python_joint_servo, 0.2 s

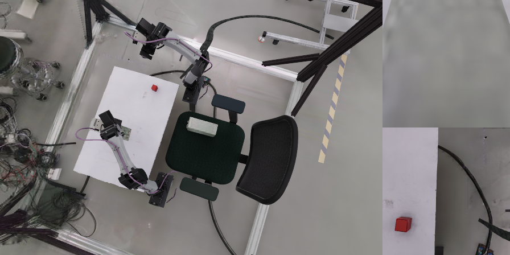R joints -12 74 92 -78 -6 -12, 280 -398 321, 50 1 -87, 3 -100 0, 90. L joints -45 110 106 -66 -18 -42, 350 89 220, 46 -1 -89, 1 -100 2, 77. Camera -154 119 1391, 5 -15 -99, -96 -29 -1
right.servo_j([-0.206, 1.298, 1.602, -1.366, -0.113, -0.204])
right.gripper.move(0.090)
left.servo_j([-0.780, 1.915, 1.848, -1.144, -0.322, -0.738])
left.gripper.move(0.077)

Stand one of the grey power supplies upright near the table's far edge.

left.servo_j([-0.703, 1.983, 1.923, -0.795, -0.473, -0.620])
left.gripper.move(0.036)
